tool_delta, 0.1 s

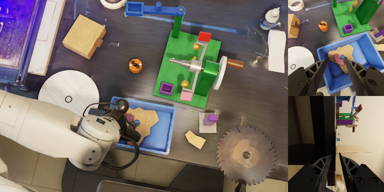R 287 1066 -11, 19 1 98, 0 -100 1, 25. L -55 976 176, 22 90 38, 87 0 -49, 48. Camera 1068, 0 97 23, 100 0 0

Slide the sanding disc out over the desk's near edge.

R499501509500498500501 L537477496503494495502
